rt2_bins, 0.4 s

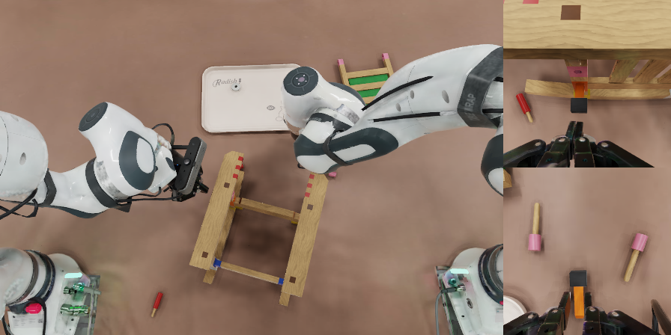R 351 -125 21, 1 -13 -99, -100 -1 -1, 17. L 212 150 96, -13 -45 -88, -96 28 0, 0. Camera -82 7 1034, 35 2 -94, -1 -100 -2

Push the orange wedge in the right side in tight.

0 129 129 135 128 128 128 188 128 128 128 128 128 128 255
